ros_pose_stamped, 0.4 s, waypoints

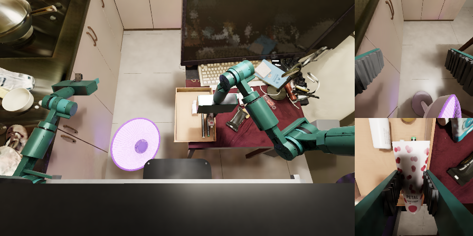R 373 -159 105, 4 -2 -100, 3 -100 2, 29. L 559 452 113, 76 -1 -65, -1 -100 1, 80. Base. Camera 59 -2 842, 37 0 -93, 0 -100 0
right_pose: {position: {x: 0.3733, y: -0.1587, z: 0.1051}, orientation: {x: 1.000, y: 0.017, z: 0.022, w: 0.009}}
right_gripper: {position: 0.0285}
left_pose: {position: {x: 0.5593, y: 0.4520, z: 0.1133}, orientation: {x: 0.909, y: -0.001, z: 0.416, w: 0.006}}
left_gripper: {position: 0.0800}
base: {forward: 0.0000, left: 0.0000, turn_left: 0.000}

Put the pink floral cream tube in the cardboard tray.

right_pose: {position: {x: 0.3533, y: -0.0986, z: 0.0651}, orientation: {x: 1.000, y: 0.017, z: 0.022, w: 0.009}}
right_gripper: {position: 0.0233}
left_pose: {position: {x: 0.5594, y: 0.4525, z: 0.1132}, orientation: {x: 0.909, y: -0.002, z: 0.417, w: 0.006}}
base: {forward: 0.0000, left: -0.0001, turn_left: 0.000}
